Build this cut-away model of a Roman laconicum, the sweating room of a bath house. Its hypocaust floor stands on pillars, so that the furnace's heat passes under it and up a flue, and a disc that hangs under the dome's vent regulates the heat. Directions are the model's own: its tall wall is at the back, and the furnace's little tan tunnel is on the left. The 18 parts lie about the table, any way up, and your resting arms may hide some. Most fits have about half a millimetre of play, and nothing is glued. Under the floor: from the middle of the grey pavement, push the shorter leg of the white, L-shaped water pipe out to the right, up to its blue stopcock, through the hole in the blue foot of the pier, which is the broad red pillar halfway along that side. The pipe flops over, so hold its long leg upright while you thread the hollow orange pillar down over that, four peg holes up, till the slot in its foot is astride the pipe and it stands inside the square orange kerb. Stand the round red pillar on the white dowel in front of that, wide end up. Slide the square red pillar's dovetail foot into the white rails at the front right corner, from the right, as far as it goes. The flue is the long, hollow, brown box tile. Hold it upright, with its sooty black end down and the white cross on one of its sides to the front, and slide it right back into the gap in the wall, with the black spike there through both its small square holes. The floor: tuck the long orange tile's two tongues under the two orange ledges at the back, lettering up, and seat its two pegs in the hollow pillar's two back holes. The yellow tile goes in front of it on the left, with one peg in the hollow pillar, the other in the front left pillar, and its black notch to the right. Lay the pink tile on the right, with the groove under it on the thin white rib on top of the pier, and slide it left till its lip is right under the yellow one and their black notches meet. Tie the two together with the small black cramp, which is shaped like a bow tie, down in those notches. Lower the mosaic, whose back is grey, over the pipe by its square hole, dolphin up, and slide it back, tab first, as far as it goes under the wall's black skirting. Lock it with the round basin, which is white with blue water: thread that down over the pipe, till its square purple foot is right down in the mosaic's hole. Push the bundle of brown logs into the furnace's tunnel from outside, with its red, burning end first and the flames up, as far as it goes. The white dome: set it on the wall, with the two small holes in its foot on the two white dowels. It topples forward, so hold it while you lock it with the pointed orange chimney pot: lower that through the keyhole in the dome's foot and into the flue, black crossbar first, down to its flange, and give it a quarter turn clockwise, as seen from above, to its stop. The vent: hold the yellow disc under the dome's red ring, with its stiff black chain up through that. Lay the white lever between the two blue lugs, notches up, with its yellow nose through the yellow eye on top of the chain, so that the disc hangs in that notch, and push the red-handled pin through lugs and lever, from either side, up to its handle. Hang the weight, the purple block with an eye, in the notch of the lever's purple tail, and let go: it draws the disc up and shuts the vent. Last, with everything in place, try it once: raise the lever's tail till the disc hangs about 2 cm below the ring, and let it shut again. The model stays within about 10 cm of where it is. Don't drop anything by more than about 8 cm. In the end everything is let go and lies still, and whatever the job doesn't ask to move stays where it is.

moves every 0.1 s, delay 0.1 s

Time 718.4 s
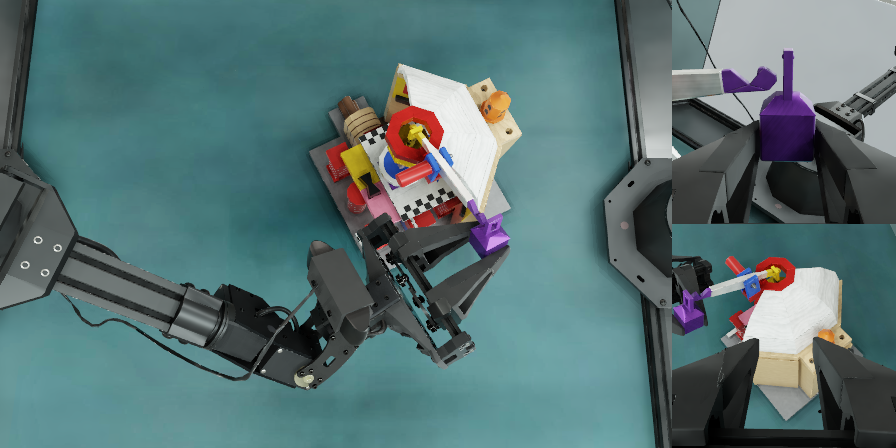C578 R576598302416552516521504598030 L546637278582478552544468416025

R495503501 L501505495
R495503501 L501506495
R495504502 L501505495
R495504502 L501505495
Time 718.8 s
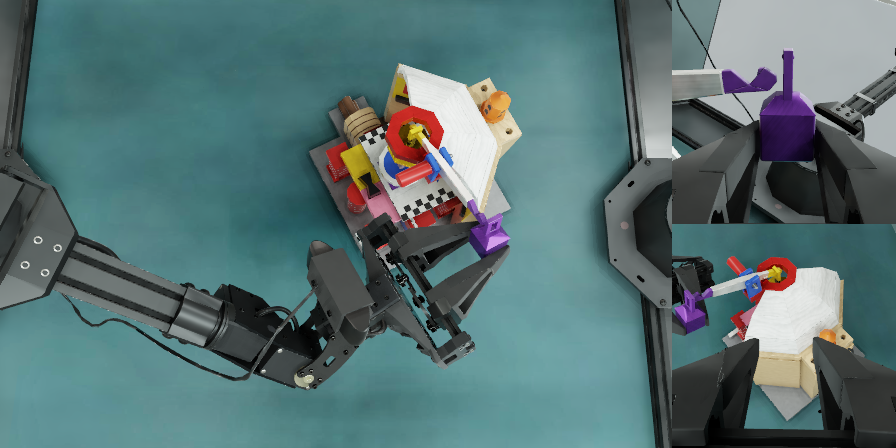C578 R576598302416552516521504598030 L546637278582478552544468416025

R495504502 L501506495
R495504502 L501503496
R495504502 L501503497
R495503502
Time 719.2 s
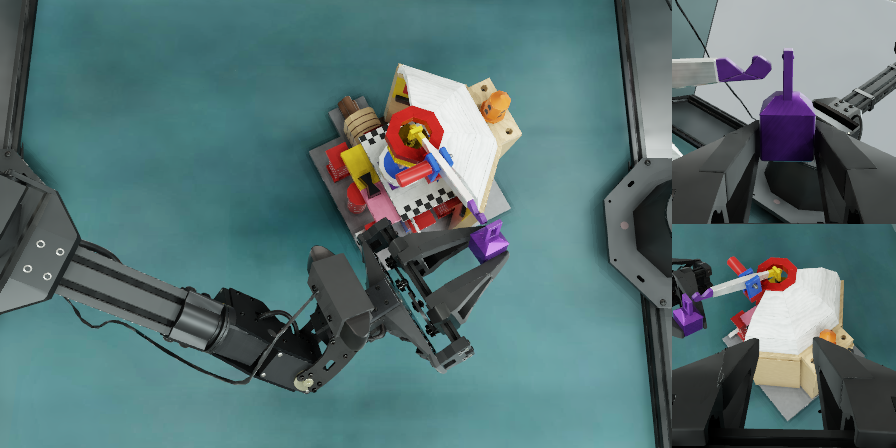C578 R576598302416551516521504598030 L546638277583478552544468416025

R495503501
R495504501
R495504501
R495504501
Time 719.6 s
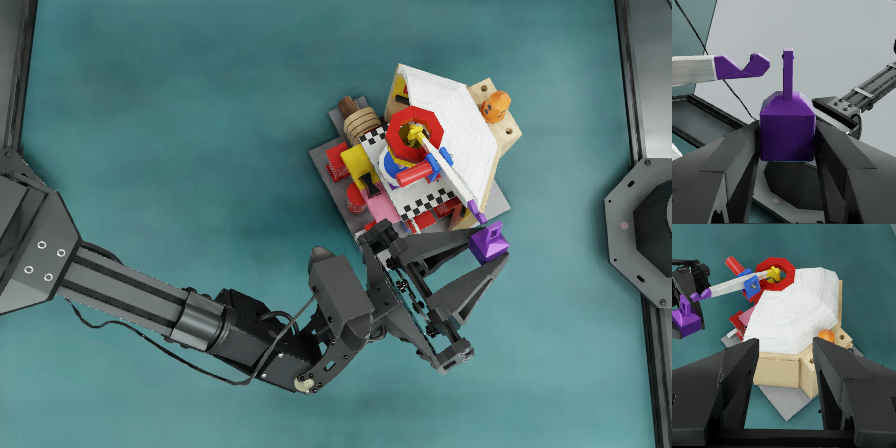C578 R576598302416552516521504598030 L546638277583478552544468416025

R495504501
R495503502
R495504501
R495504502
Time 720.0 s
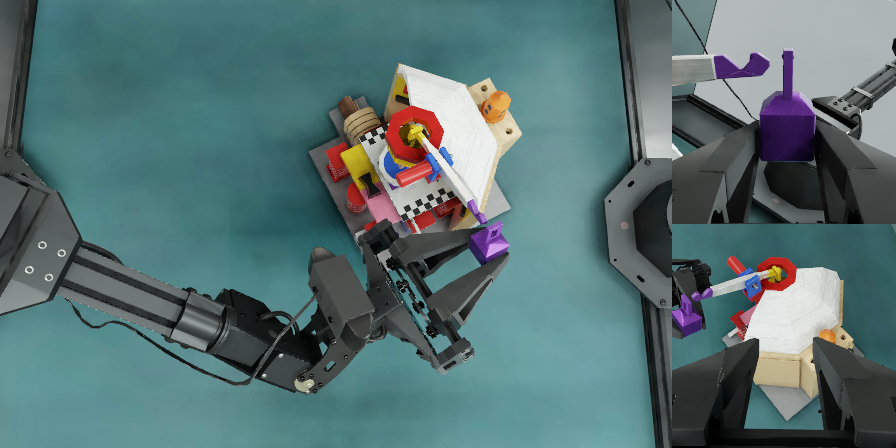C578 R576598302416552516521504598030 L546638277583478552544468416025

R495504501
R495503502
R495504502
R495503502
R495503502 L499498501501499499490
R495504502 L498497502500499498490
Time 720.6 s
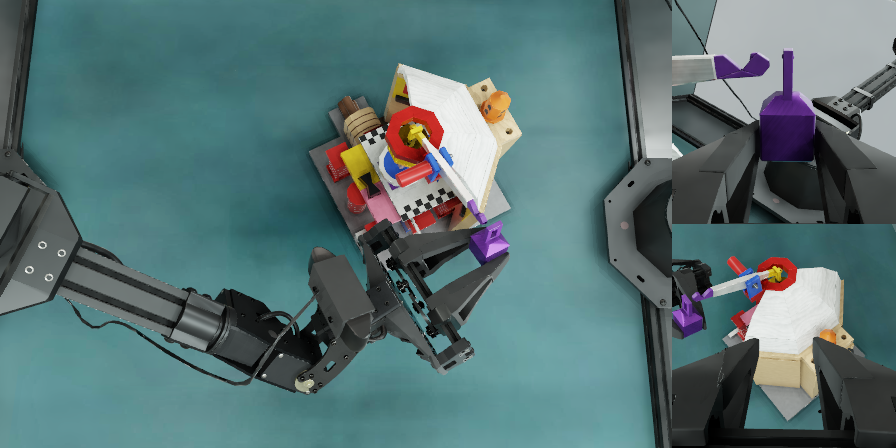C578 R576598302416552516521504598030 L546638277582478552544468416025

R495504502 L497496502
R495503502 L497496502500499497490
R495503502 L498497502
R495504502 L499497501
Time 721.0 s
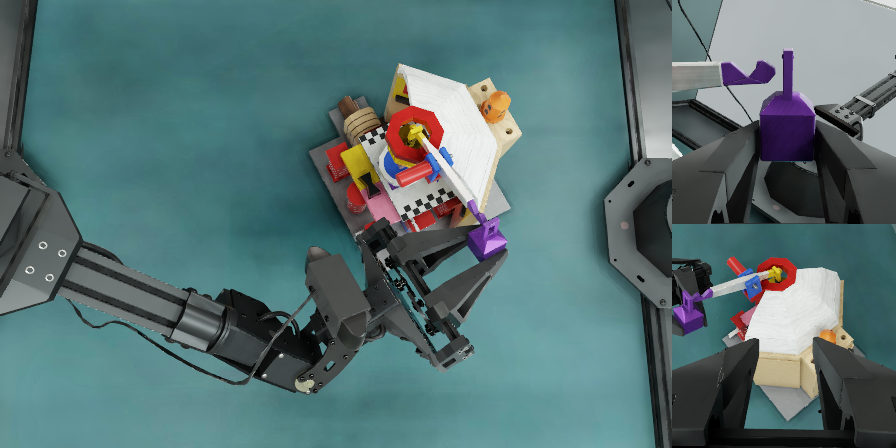C578 R576598302416551516521504598030 L545637277581476553544466417025

R495504502
R495504502
R495504502
R495504502
R495504501
R495504502
R495504501
R495504501
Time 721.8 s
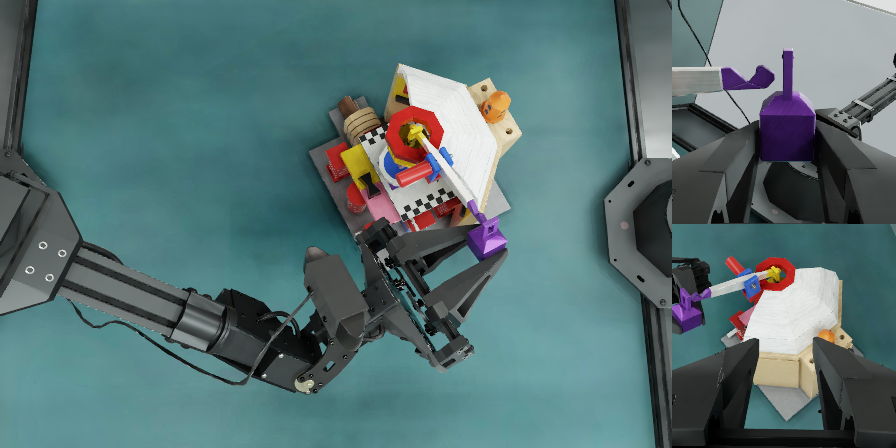C578 R576598302416552516521504598030 L545637277581475553544466417025

R495504501
R495503501
R495503501
R494504501
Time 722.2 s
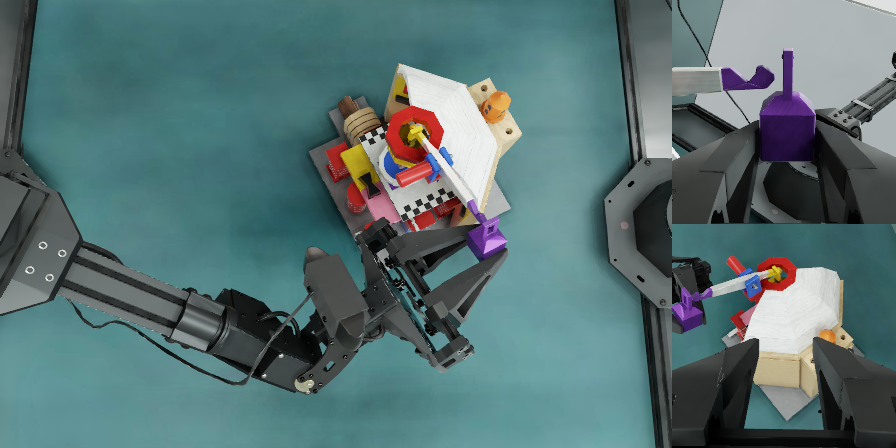C578 R576598302416552516521504598030 L545637277581475553544466417025

R495503501
R495503502
R495503501
R495503502
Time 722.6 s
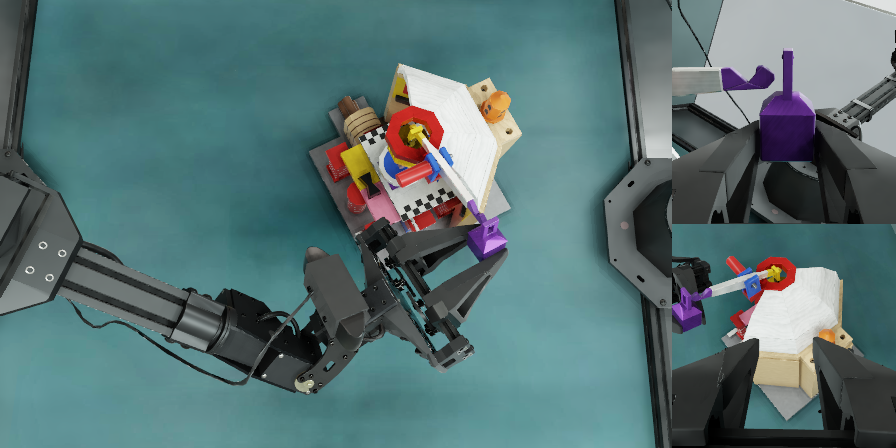C578 R576598302416552516521504598030 L545637277581475553544466417025

R495504502
R495504502
R495504501
R495503501
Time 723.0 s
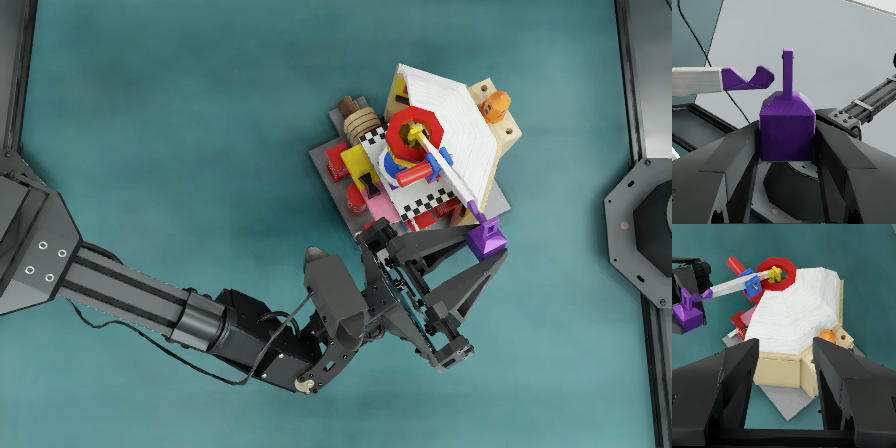C578 R576598302416551516521504598030 L545637277581475553544466417025

R495504501
R495503501
R495504501
R495503501
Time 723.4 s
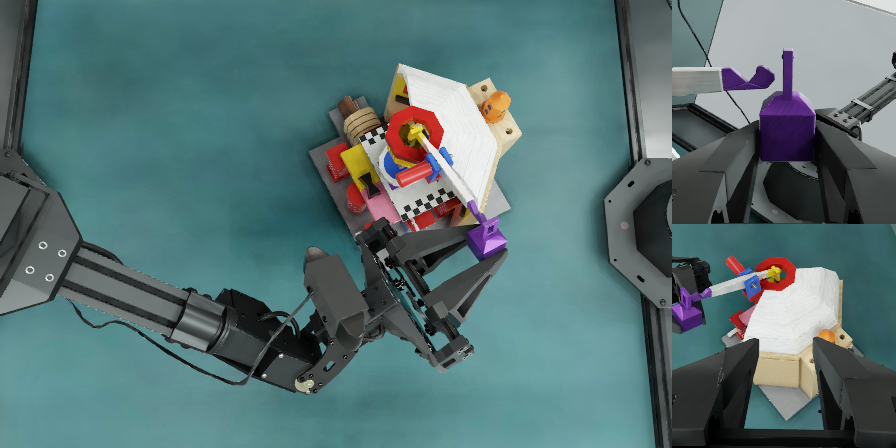C578 R576598302416552516521504598030 L545637277581475553544466417025

R495504502
R495504502
R495504502
R495503502
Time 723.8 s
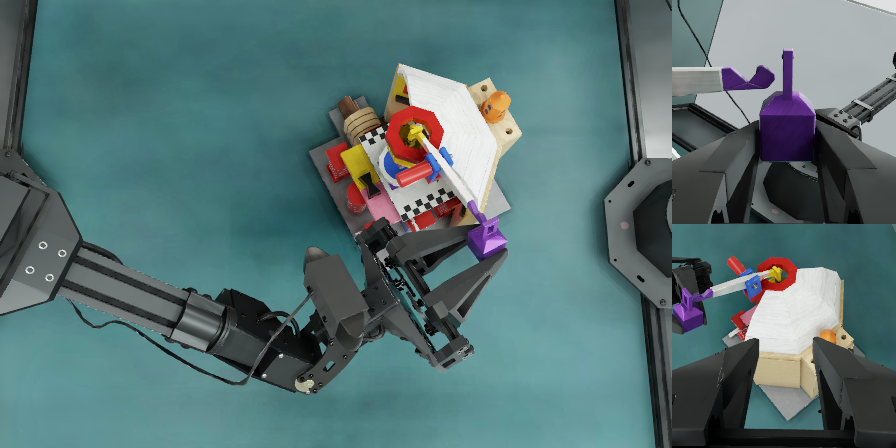C578 R576598302416552516521504598030 L545637277581475553544467417025

R495503502
R495504502 L499501501499499500490
R495503502 L498502502497499500490
R495504502 L498502503497499499490
R495503502 L499501503497498499490
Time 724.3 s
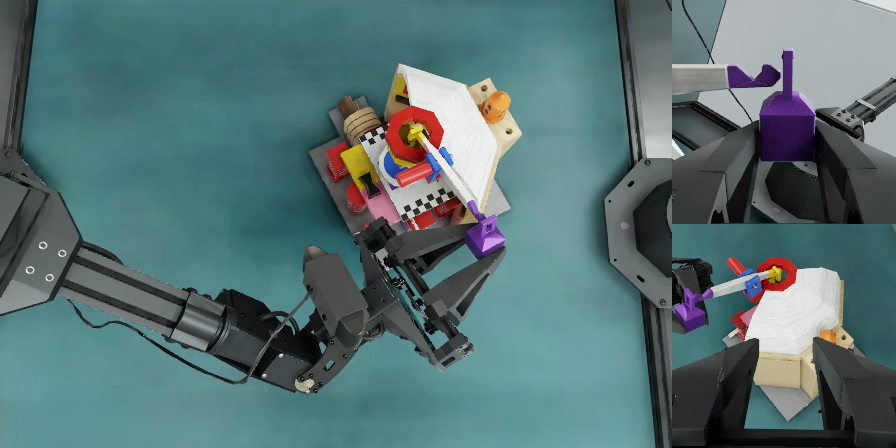C578 R576598302416551516521504598030 L545638278581476554545465418025

R495504502 L498501504498498500490
R495504501 L498501504498498500490
R495503501 L499500502
R495504501
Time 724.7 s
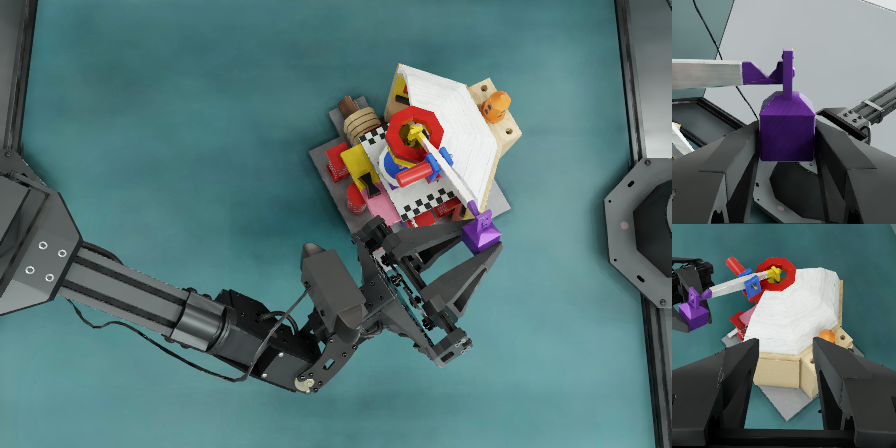C578 R576598302416552516521504598030 L544638279579477556546463419025

R495504501
R495504501
R494503501
R495503501
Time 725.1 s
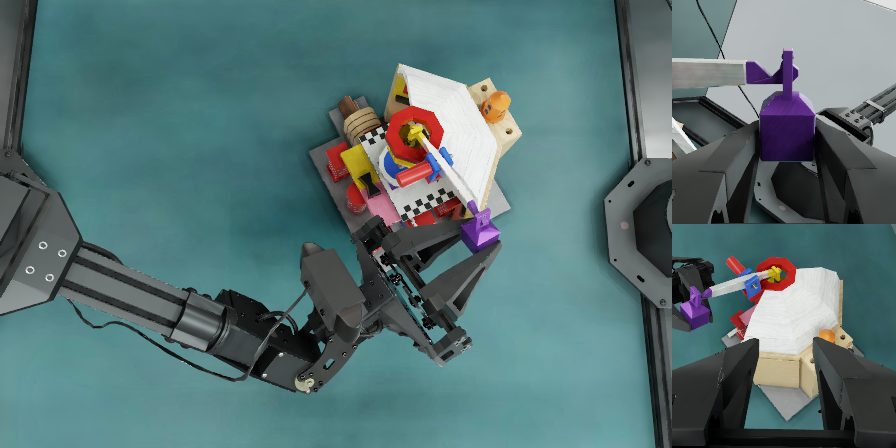C578 R576598302416552516521504598030 L544638279579477557547463420025

R495504502
R495504502
R495503502
R495503502
R496503502
R496502501
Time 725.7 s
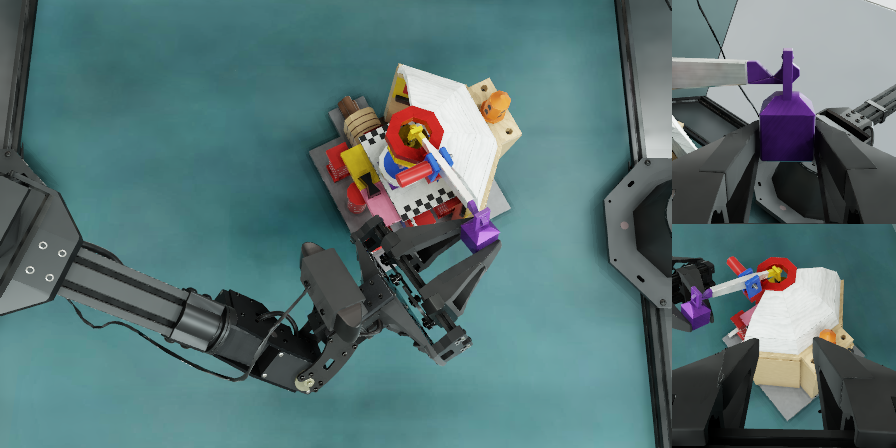C578 R576598302416552516521504598030 L544639279579477557547463420025

R496502501
R496503501
R496502501
R496502501
R496503500
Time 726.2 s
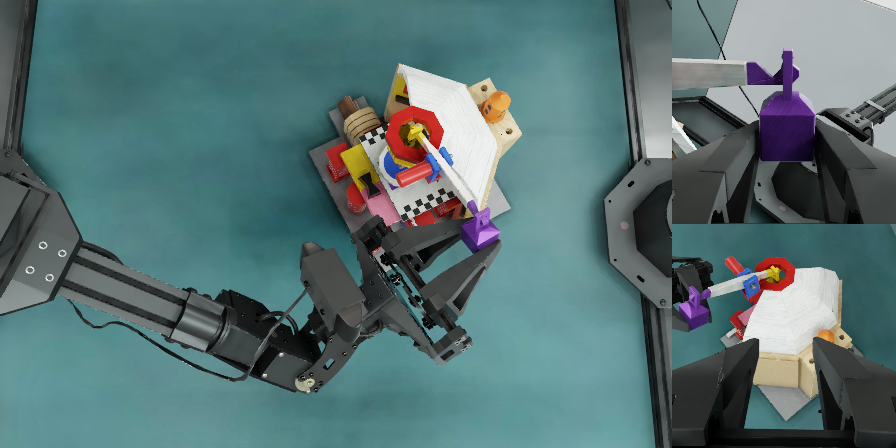C578 R576598302416552516521504598030 L544638279579477557547463420025

R496502501
R496503501
R496503501
R496503501
R497503501
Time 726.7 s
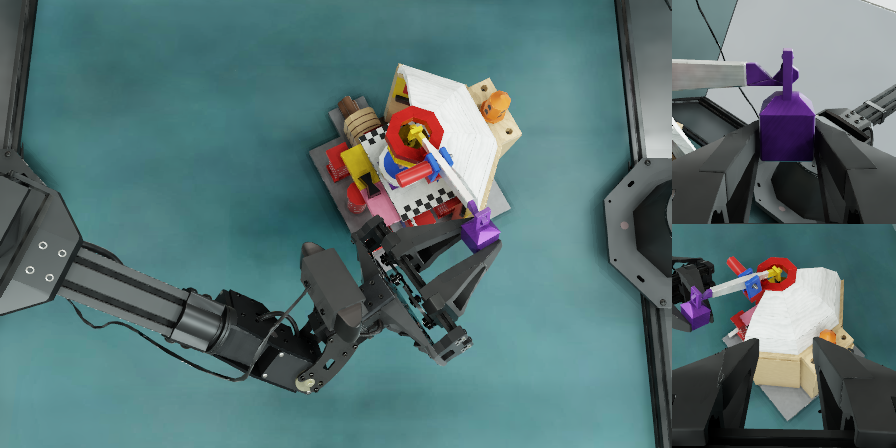C578 R575598302416552516521504598030 L544638279579477557547463420025

R496503501
R496503501
R496503500
R496502500 L500501501499500500490
R496503500 L499501503498499499490
R496503500 L498503504498498500490
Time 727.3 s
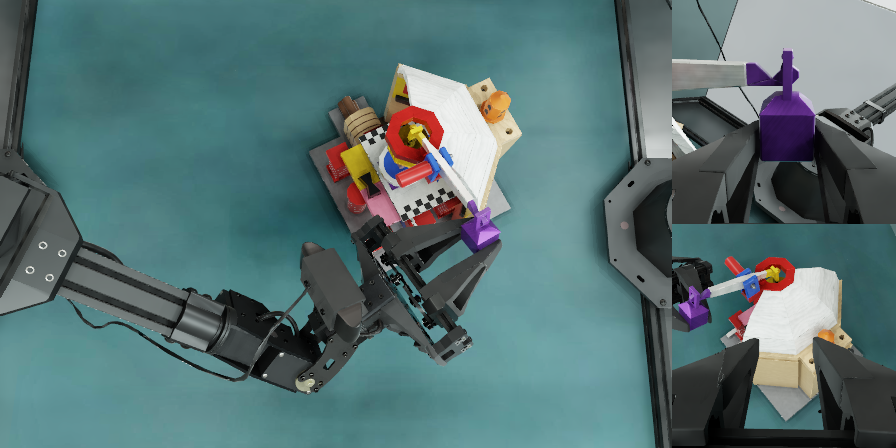C578 R575598302416552516521504598030 L544638279579478557547462420025

R496502500 L498504506498497501490
R496503501 L499505504
R496502500 L500506501499500502490
R496503501 L501507500503500501490
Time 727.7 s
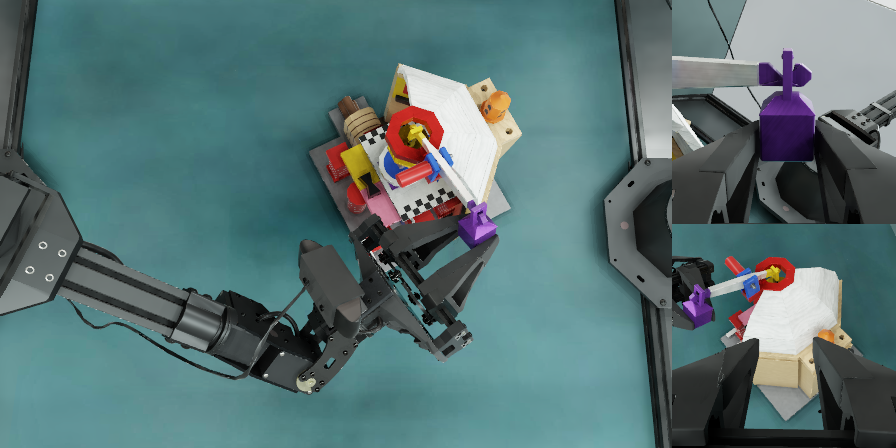C578 R575598302416552516521504598030 L544639281578479559548460422025

R497503501 L502510499507500501490
R497503501 L503513500510500500490
R496502501 L503513501508500501490
R497503501 L502515502507500504490
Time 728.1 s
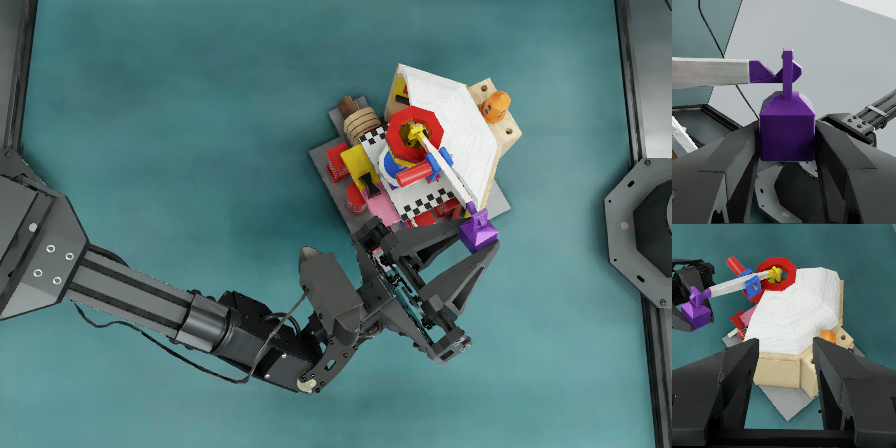C578 R575598302416552516521504598030 L544639279578473556547465419025

R497503501 L501516505508500506490
R496503500 L501516506507500506490
R497503501 L500518506508500507490
R497503501 L500520506509500508490
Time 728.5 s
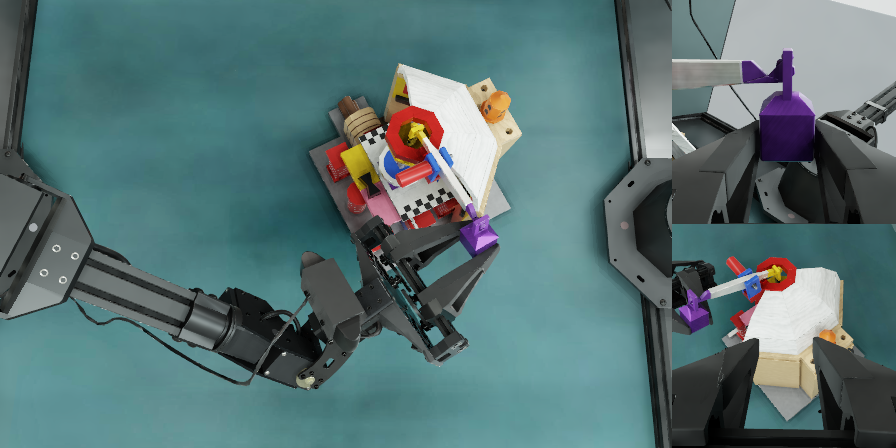C578 R575598302416552516521504598030 L544640279579472554547472416025

R497503501 L500519507508500507490
R496503501 L500520507508500507490
R497503502 L500520508509500508490
R497503501 L500519508507500507490
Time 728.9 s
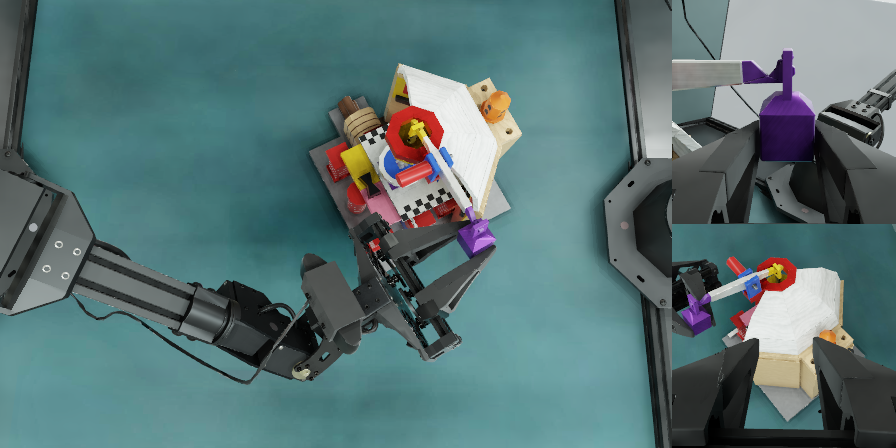C578 R575598302416552516521504598030 L544642279581471550547482413025

R497503501 L499519508508500507490
R497503501 L499519508509500508490
R497503501 L499518508507499507490
R497503500 L499518508507499506490
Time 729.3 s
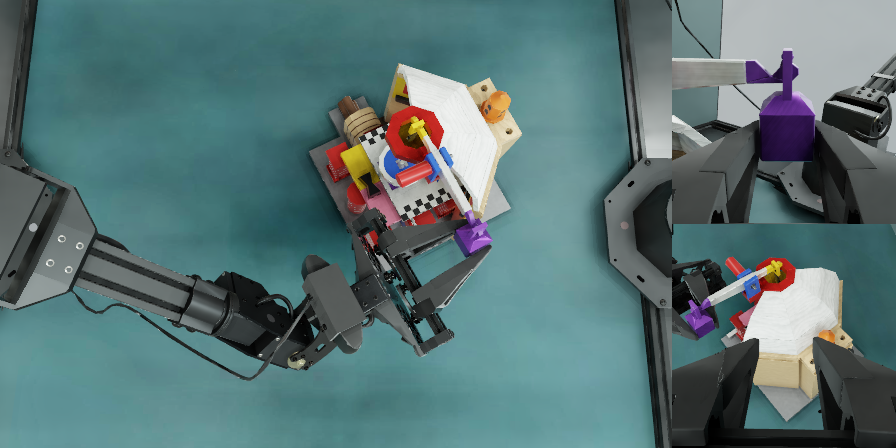C578 R575598302416552516521504598030 L544645280583471547547492412025

R496502500 L499518508507500506490
R497503500 L499518507506500506490
R497502501 L499516507503499505490
R497503500 L499514506502499504490
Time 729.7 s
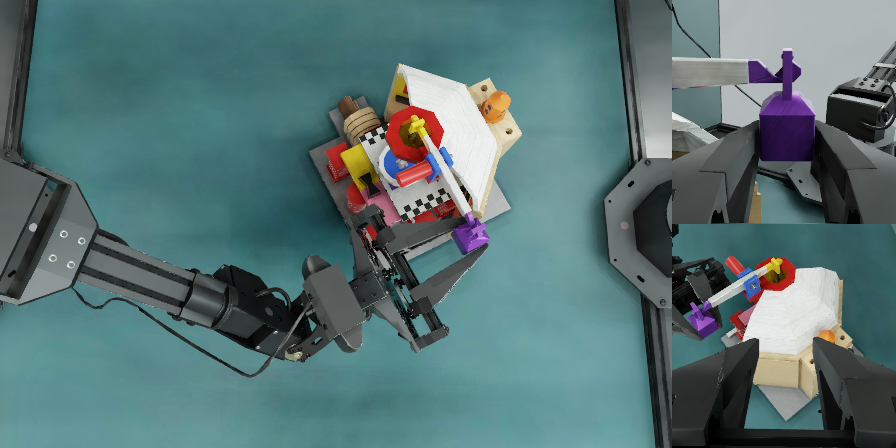C578 R575598302416552516521504598030 L544646281584471545546498411025

R497502501 L500513505501499503490
R498502501 L499513505501499503490
R497502501 L499513506501499503490
R497501501 L500512506501499503490
R498502501 L500513505501499503490
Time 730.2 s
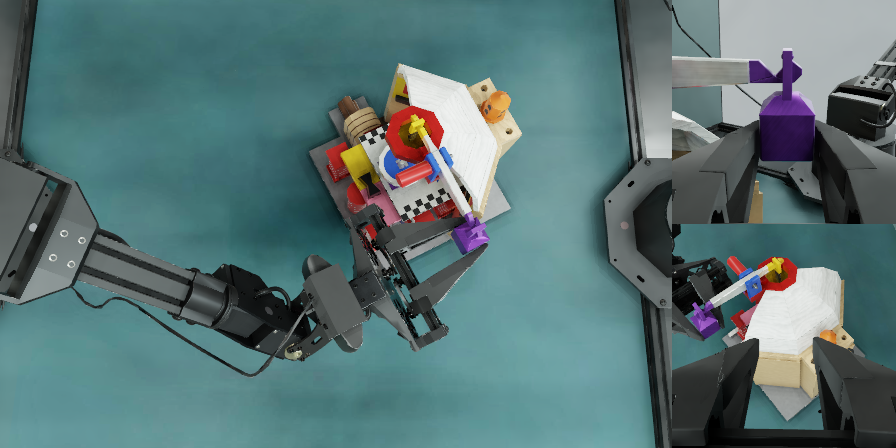C578 R575598302416552516521504598030 L544646281584471545546498411025

R498502501 L499513507501499503490
R498502500 L500513506501499503490
R498502500 L500513507501499503490
R498502500 L499513506501499503490
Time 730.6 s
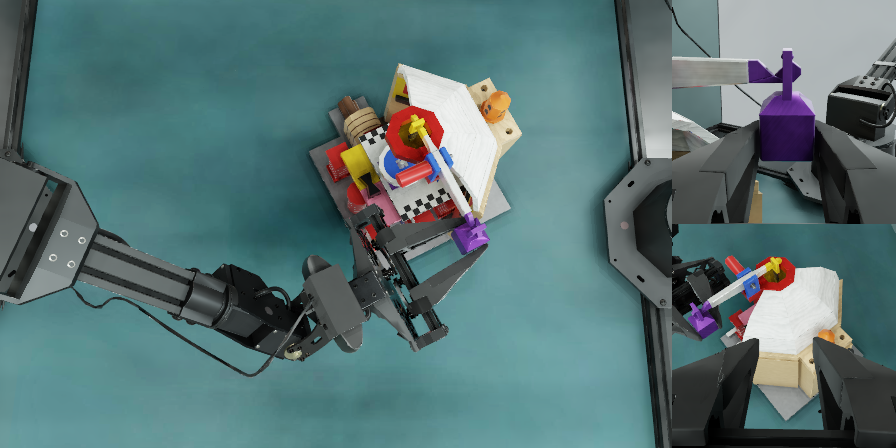C578 R575598302416552516521504598030 L544646280585471545546498411025

R497502500 L500513506501499503490
R497502501 L500513506501498503490
R498501500 L499513505501499503490
R498502501 L499513506501499503490
R498502501 L499512506501499503490
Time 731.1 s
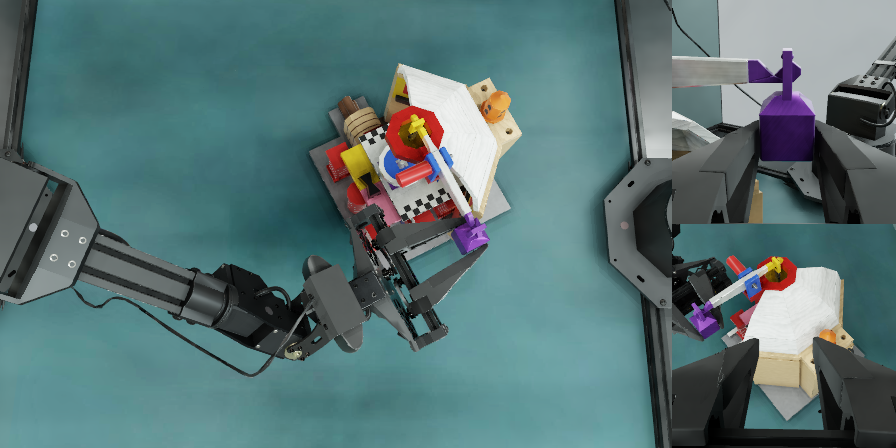C578 R575598302416552515521504598030 L544646281585471545546498411025

R498502501 L499512506501499503490
R498501501 L499513507501498503490
R498501501 L499512505501499503490
R498502501 L499512506501499503490
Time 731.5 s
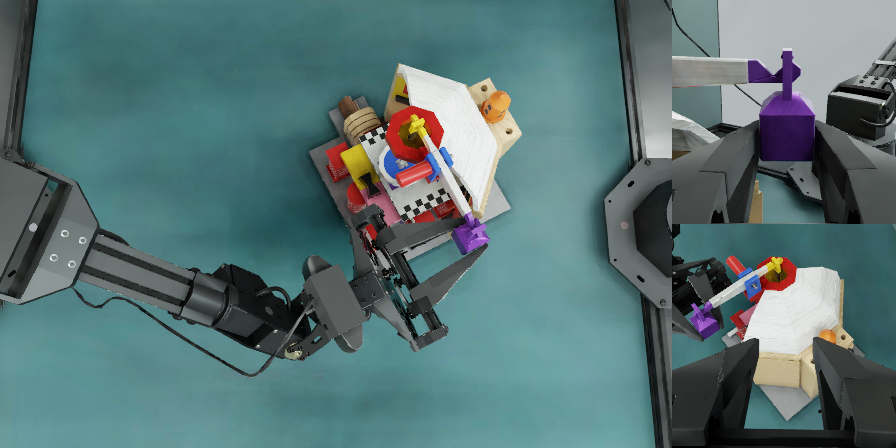C578 R575598302416552516521504598030 L544646281585471545546498411025

R498502500 L499512506500499503490
R498502500 L499512506501499503490
R498502500 L499512506501499503490
R498502500 L499512506500498503490
R497501500 L499512506500499503490
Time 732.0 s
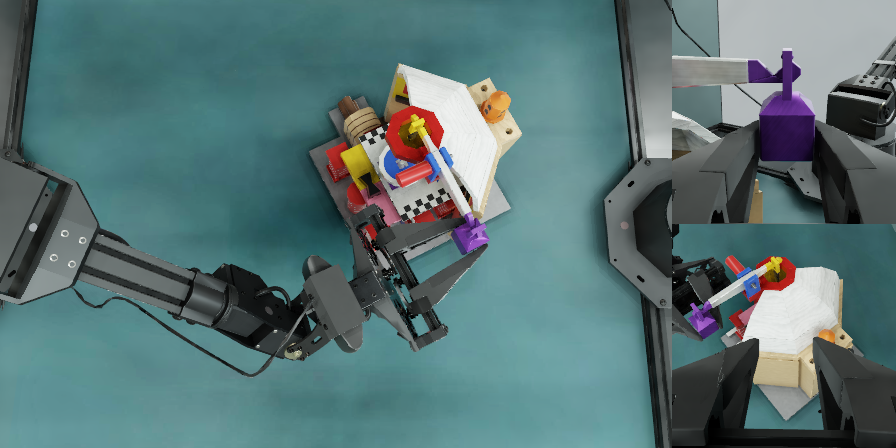C578 R575598302416552516521504598030 L544646281585471545546498411025

R497501501 L499512506501499503490
R498502500 L500511505501499503490
R498501501 L499512505501499503490
R498501501 L500512506501499503490
R498502501 L500512506501499503490
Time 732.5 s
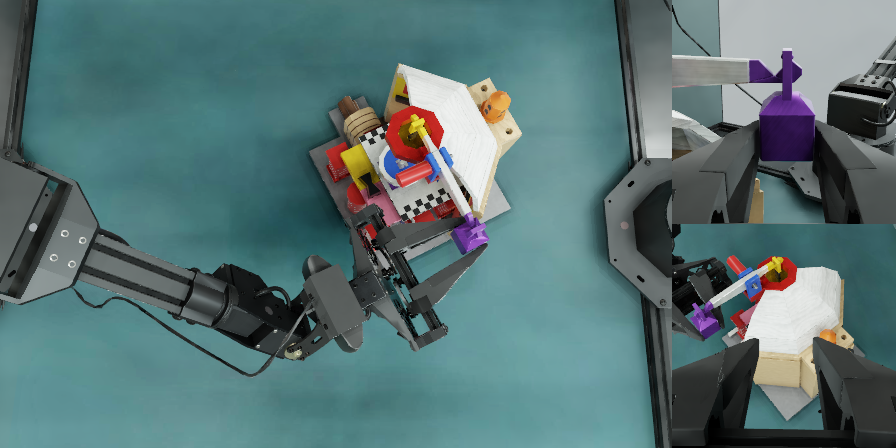C578 R575598302416552516521504598030 L544646281585471545546498411025

R498501501 L499512505501499503490
R498502501 L500512506501499503490
R498502502 L499514507501499503490
R498502501 L498515510501498503490
R498502501 L498518510501498503490
R498501501 L498519510502498504490
R498502501 L498518509501498504490
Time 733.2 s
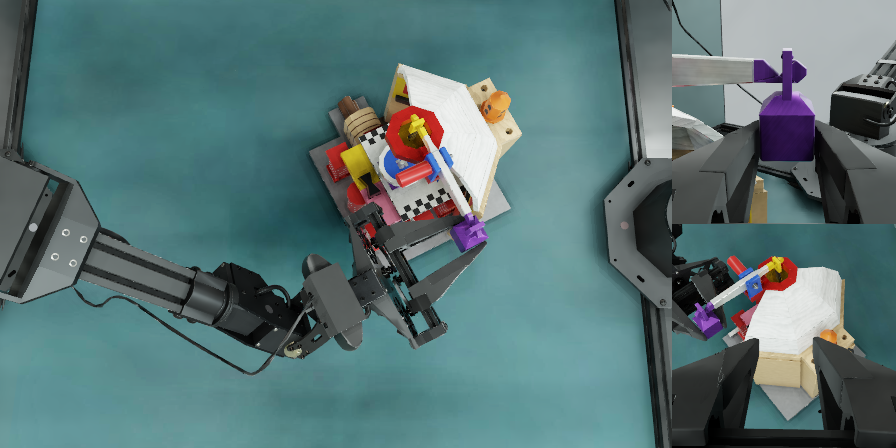C578 R575598302416552515521504598030 L544647282584471545547499412025

R498501501 L498520508501498504490
R498502501 L498520507500499503490
R498501500 L499518506500499503490
R498501500 L499516506500499503490
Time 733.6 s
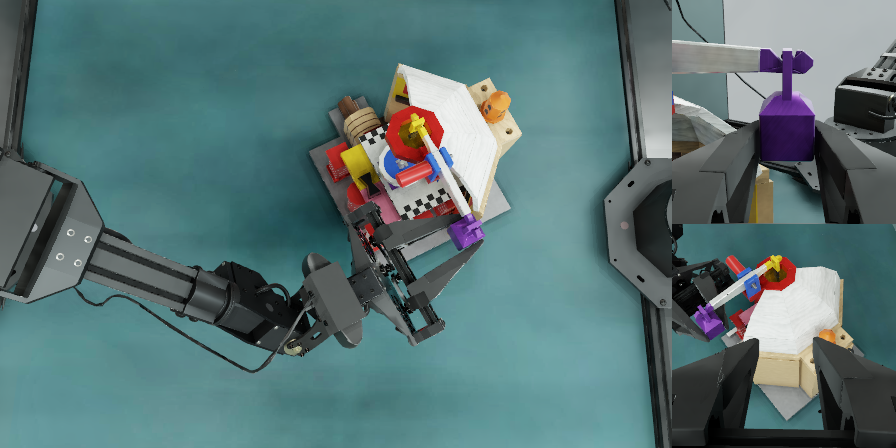C578 R575598302416552516521504598030 L543649282584471545547500412025

R498501500 L499515506501499503490
R498501500 L499515506501499503490
R498501500 L499513505501499503490
R498501500 L498513507500499503490
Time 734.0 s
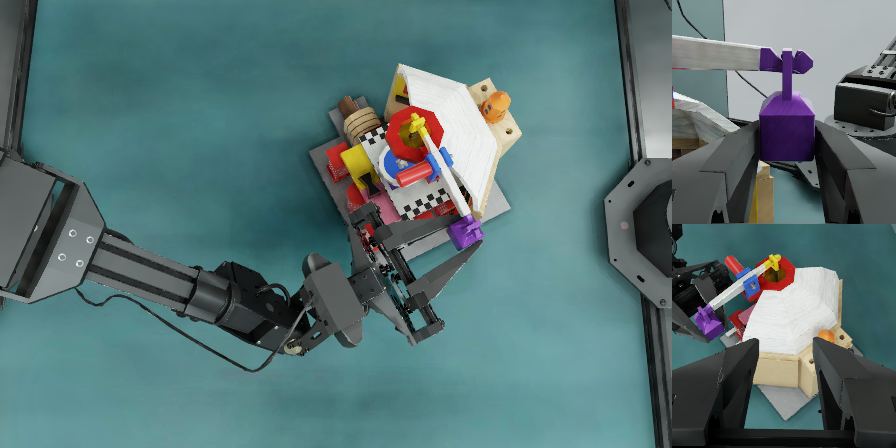C578 R575598302416552516521504598030 L543649282584471545547500412025

R498501500 L499513506500499503490
R498501501 L499513506500499503490
R498502501 L499512506500499503490
R498502501 L499513505500499503490
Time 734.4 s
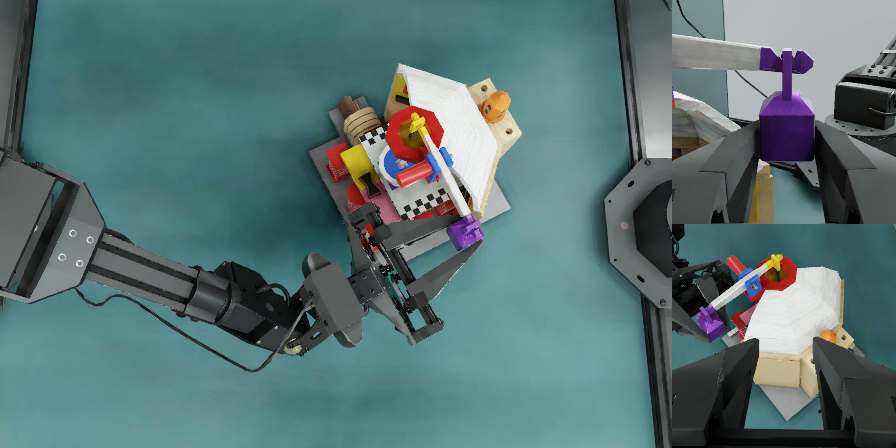C578 R575598302416552516521504598030 L543649282584472545547500412025

R499501501 L499512506500499503490
R498502501 L499512506500499503490
L498512506501499503490
L499513507501499503490
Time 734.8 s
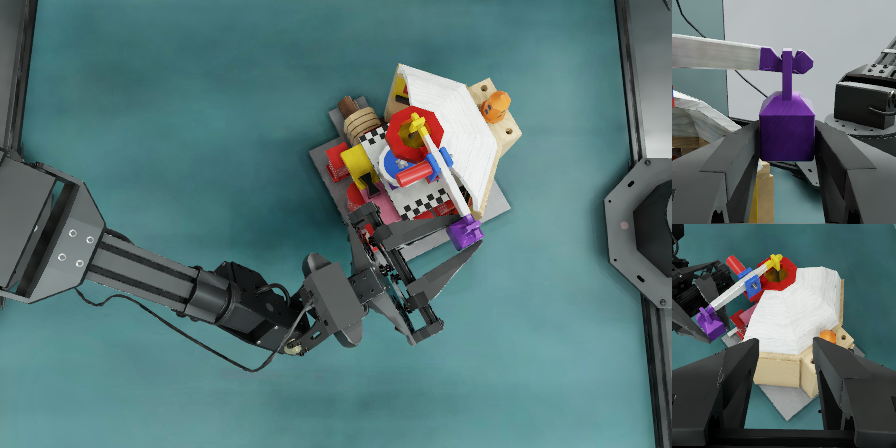C578 R575598302416552516521504598030 L543649282584472545547500412025

L499512506
L499513506500499503490
L498513506500499503490
L499512506
L499512506500499503490
L499513506500499503490
L499511506
L499512506
L499513506500499503490
L499512506
L499512506
L499512506500499503522
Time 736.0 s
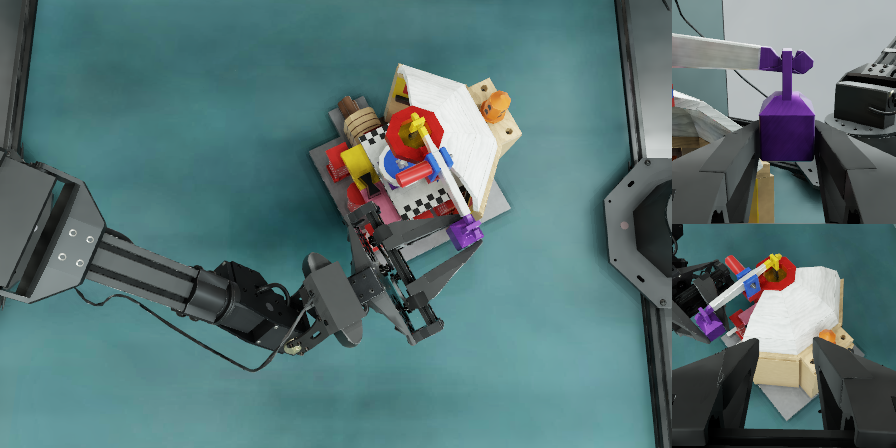C578 R575599302416553516521504598030 L543650282585472545547500412025

L499511505500499502522
L499507505500499501518
L499506504
L499506503
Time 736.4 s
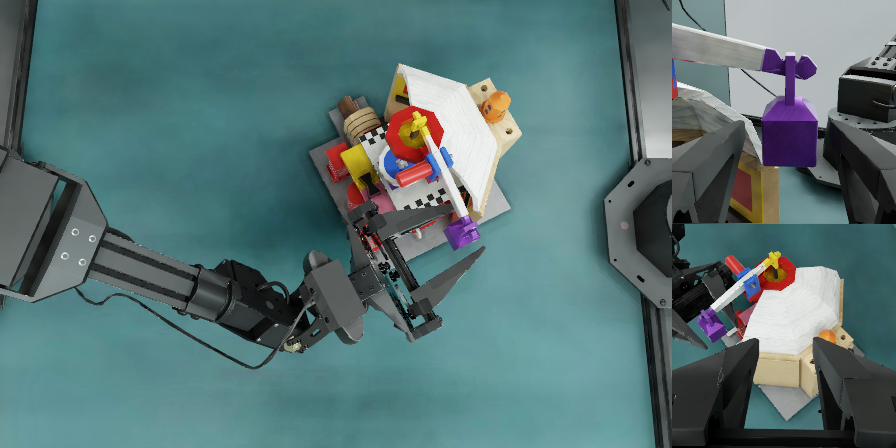C578 R575599302416553516521504598030 L543651283585473546548501412046

L499506503
L499506503
L489508497
L481510492
L483508491
L484503486
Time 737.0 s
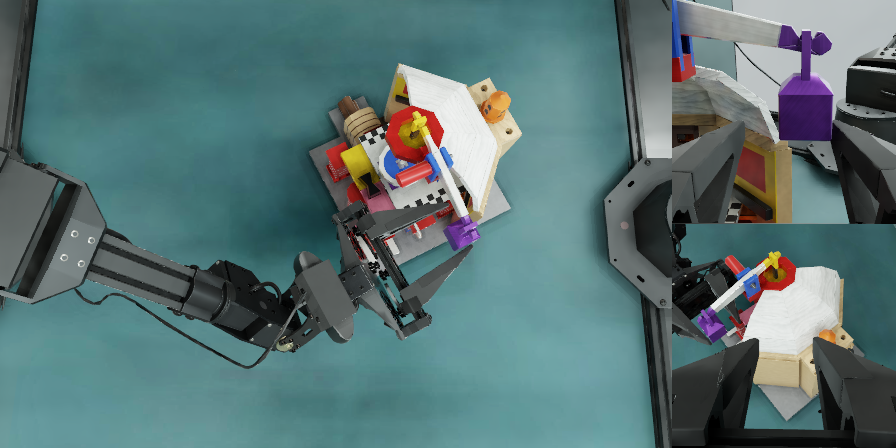C578 R575599302416553516521504598030 L539655283584474547549502413046

L484500487
L485497489
L487495491
L490495493
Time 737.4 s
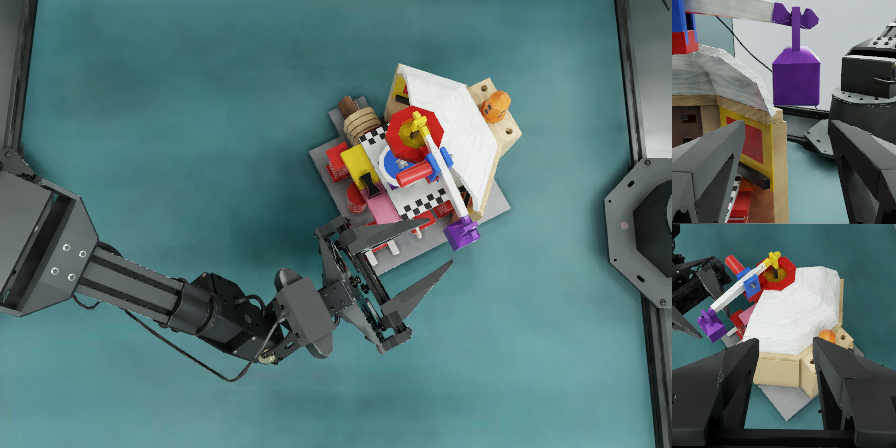C578 R575599302416553516521504598030 L535657280585474546549503413046

L491494494
L491494494
L490494492
L490496492499501498500
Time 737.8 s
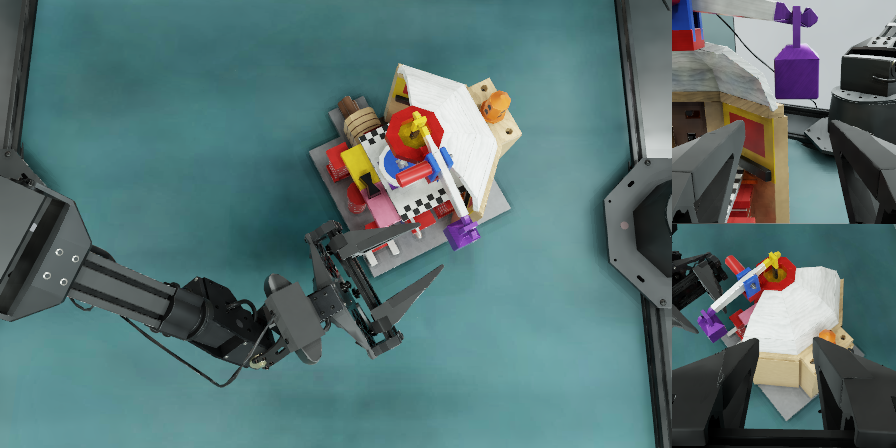C578 R574599302416553516521504598030 L533657279585474547549503413046

L491495492
L494495495
L496494496
L497494498
